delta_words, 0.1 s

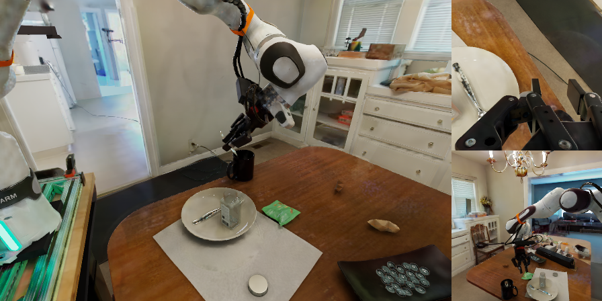R -2 297 625, -69 72 11, -1 -16 99, 36. Camera 485, -1 46 89, 100 2 0

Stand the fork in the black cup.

R left 30 up 2 near 38 tipaway 1 ccw 8 tipright 13 close 4
